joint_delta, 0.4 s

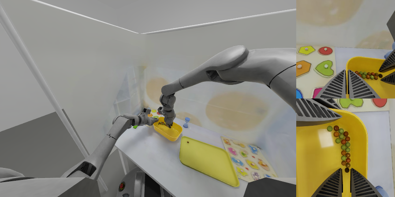R joints 40 -14 -138 -84 127 -52 -25, 420 -173 31, 25 -23 -94, 69 -64 34, 19. L joints 57 13 20 -102 -14 50 -25, 479 -62 53, 57 -66 -49, -68 -71 17, 4. Base. Camera -126 24 592, 89 0 -46, 0 -100 0

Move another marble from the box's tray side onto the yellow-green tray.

R490502498507493504504499 L500500500500500500500496 B500500500
